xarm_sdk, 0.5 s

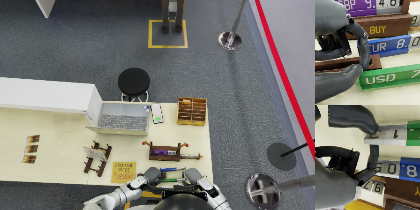R 278 -108 34, -3 35 -94, 100 10 0, 15, tips 65 99 109, 64 115 140, 46 91 76, 21 106 83, 1 113 79. L 266 24 45, -8 -45 -89, -94 34 -9, 0, tips 58 -117 75, 55 -127 120, 32 -104 59, 13 -114 66, -8 -116 61. Camera 71 36 1385, 47 3 -88, 6 -100 0
right.set_servo_cartesian([278.5, -107.9, 34.0, 179.8, -20.7, 95.7])
right.set_gripper_position(128)
right.move_thumb(65.5, 98.6, 109.3)
right.move_index(63.5, 115.1, 140.2)
right.move_middle(45.8, 90.6, 75.6)
right.move_ring(20.7, 105.8, 83.2)
right.move_little(1.1, 113.3, 78.8)
left.set_servo_cartesian([266.3, 24.4, 45.0, -174.1, -26.7, -112.5])
left.set_gripper_position(0)
left.move_thumb(58.0, -116.9, 74.7)
left.move_index(54.9, -127.4, 120.1)
left.move_middle(31.9, -103.6, 59.1)
left.move_ring(12.9, -113.7, 66.1)
left.move_little(-8.3, -115.6, 61.1)

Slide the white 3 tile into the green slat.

right.set_servo_cartesian([279.2, -108.5, 56.4, 179.8, -20.7, 95.7])
right.set_gripper_position(208)
right.move_thumb(66.2, 97.1, 112.4)
right.move_index(64.3, 117.1, 141.1)
left.set_servo_cartesian([264.6, 31.6, 61.9, -175.5, -26.1, -111.5])
left.move_thumb(58.0, -116.9, 75.0)
left.move_index(54.7, -126.5, 119.6)
